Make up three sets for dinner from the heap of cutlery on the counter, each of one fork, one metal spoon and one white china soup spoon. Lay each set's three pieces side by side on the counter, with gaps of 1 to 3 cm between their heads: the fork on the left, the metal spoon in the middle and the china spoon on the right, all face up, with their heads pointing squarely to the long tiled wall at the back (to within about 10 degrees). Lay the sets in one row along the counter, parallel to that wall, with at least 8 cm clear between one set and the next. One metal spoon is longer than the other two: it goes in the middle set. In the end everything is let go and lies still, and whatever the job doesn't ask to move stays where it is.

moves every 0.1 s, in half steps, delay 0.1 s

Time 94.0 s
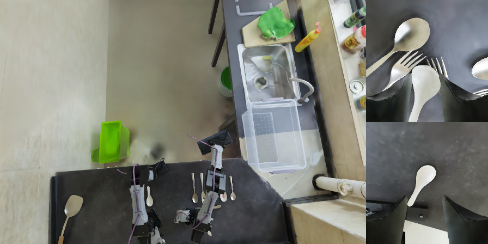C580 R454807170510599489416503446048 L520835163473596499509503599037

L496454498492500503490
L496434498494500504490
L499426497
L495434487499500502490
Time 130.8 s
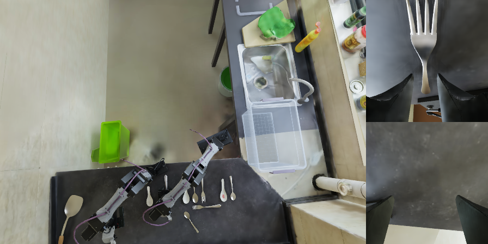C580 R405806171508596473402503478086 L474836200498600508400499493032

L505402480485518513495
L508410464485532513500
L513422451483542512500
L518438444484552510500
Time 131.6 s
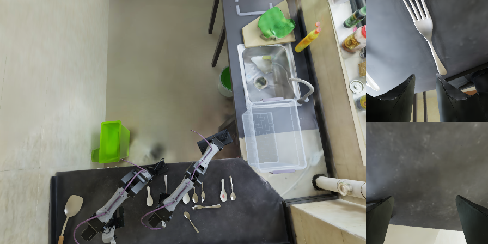C580 R405806171508596473402503478086 L478824194498600507405496530028

L540478440487558500500
L543480439487558498500
L547484440488558497500
L544486441488558497500
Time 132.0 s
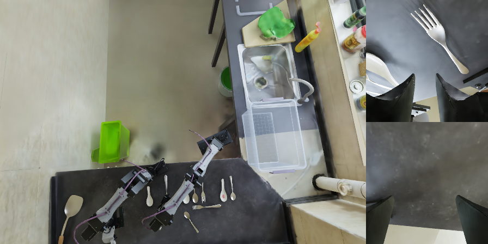C580 R405806171508596473402503478086 L482824189499600505414497552028

L544484441490558497500
L542478440489558499500
L540478440487560500500
L542478440487560500500
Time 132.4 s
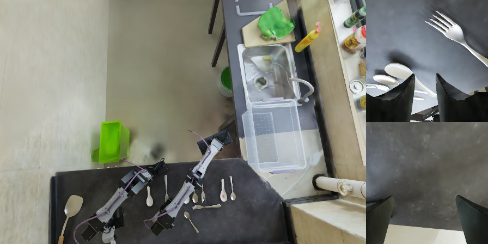C580 R405806171508596473402503478086 L487824183502600504431499573028

L542476445487560500500
L541476442486558502500
L544472446488558501500
L545452448486558502500
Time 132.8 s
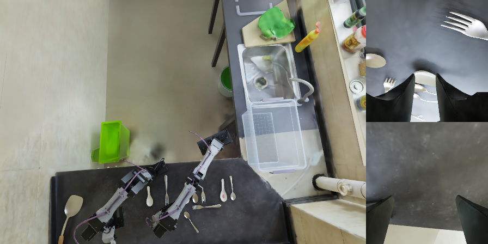C580 R405806171508596473402503478086 L491827177502600502454500589028

L539440443481558507500
L540436446481560507500
L540436448483560507500
L540438448483560507500
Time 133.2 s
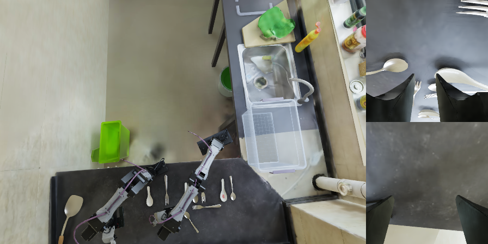C580 R405806171508596473402503478086 L496826170501600498480502598028

L540442448484558506500
L540444450486558506500
L537446451485560508500
L534444452486560511500
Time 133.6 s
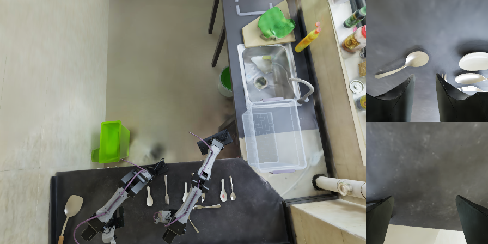C580 R405806171508596473402503478086 L502825163498600495510505599028

L533442454486560511500
L530442452485560513500
L529442454487560514500
L528442456487560514500
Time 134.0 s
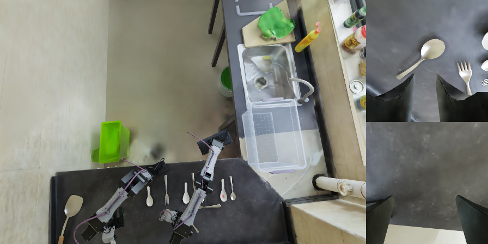C580 R405806171508596473402503478086 L507825157494600495533507594028

L525442457487554514500
L517440461485546513500
L510444465486538511500
L509456471488532510500
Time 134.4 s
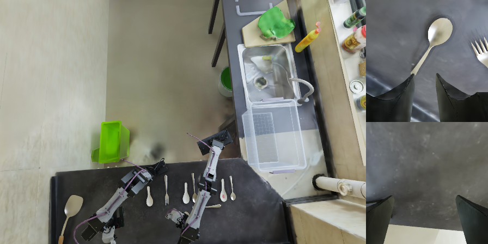C580 R405806171508596473402503478086 L511822152489599495555510583028

L511464472491528509500
L515476474494526508500
L514480476494522508500
L513482477494520508500
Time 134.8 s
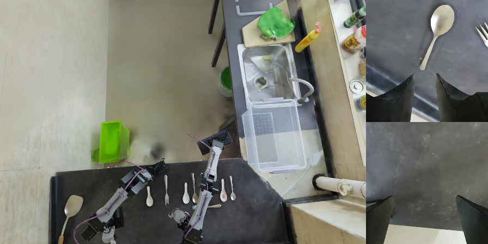C580 R405806171508596473402503478086 L512820150486599495564512576028

L512480479495520506500
L509478482495516506500
L506478483495510506500
L506480487495506506500
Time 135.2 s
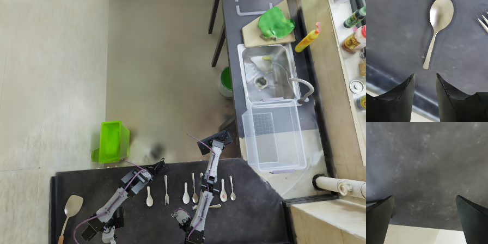C580 R405806171508596473402503478086 L513820148485599497570513571028

L504478487492504507500
L507480490495502506500
L511478496
L507472495496500505500
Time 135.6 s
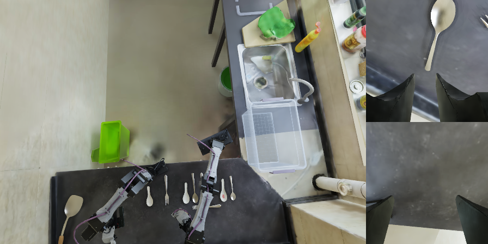C580 R405806171508596473402503478086 L513821148484599497571513569028

L503472495494500504500
L497474492492500503500
L497484496
L498486499
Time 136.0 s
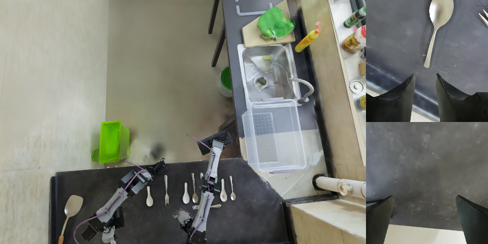C580 R405806171508596473402503478086 L514820147483599497571514569028

L498486499
L499490502
hold
L499506502
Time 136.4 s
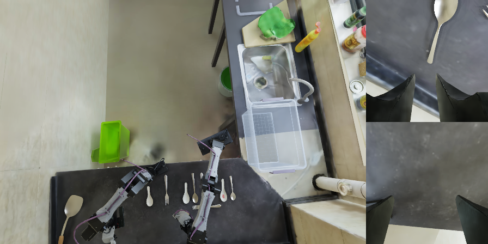C580 R405806171508596473402503478086 L514817146482598494570517569028

L499504502
L499504502
L501506503
L502504501
L501506503
L501504503
L503504504
L502504501
L504518502503502495500
L505530503503504488500
L505548503504506478500
